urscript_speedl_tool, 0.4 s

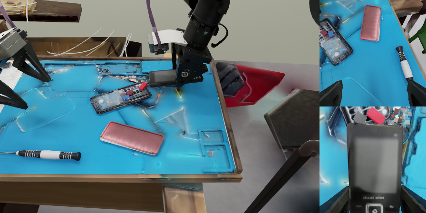R 53 385 448, -31 95 -8, -12 4 99, 53. L -234 323 326, 74 64 -20, -23 -4 -97, 71. Camera 429, 1 75 66, 100 -2 0

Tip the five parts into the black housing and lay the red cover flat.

speedl(in_tool([-0.005, -0.002, 0.017, 0.00, 0.00, 0.00]), a=5) # right
rq_move(126) # right
speedl(in_tool([0.000, 0.000, 0.000, 0.00, 0.00, 0.00]), a=5) # left
rq_move(51) # left
